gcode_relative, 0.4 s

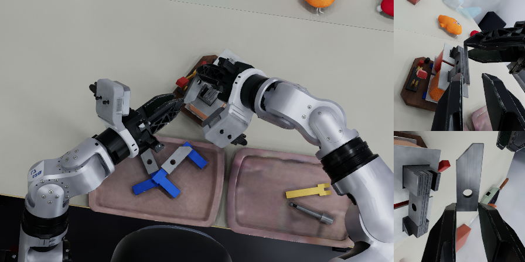R 370 8 140, 38 68 -63, 10 65 75, 20. L 318 52 148, 75 -63 -22, -40 -69 61, 19. Camera 84 -18 916, 24 3 -97, 14 -99 0

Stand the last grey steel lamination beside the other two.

T1 G91 G1 X0.3 Y-0.4 Z0.4 A0.0 B0.0 C0.0 S0.0
T2 G91 G1 X0.0 Y0.0 Z0.0 A0.0 B0.0 C0.0 S19.6
